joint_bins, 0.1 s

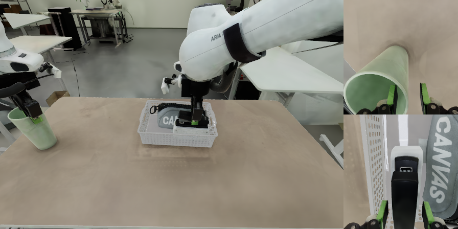R joints 42 8 -8 -116 0 124 -50, 479 -80 107, 1 0 -100, 100 -5 1, 47. L joints -6 -24 10 -145 9 124 31, 419 445 147, 4 7 -100, -51 -85 -8, 32. Camera 26 8 485, 78 -1 -63, 0 -100 2

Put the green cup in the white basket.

126 123 128 126 127 124 126 254 128 128 128 128 128 128 128 0
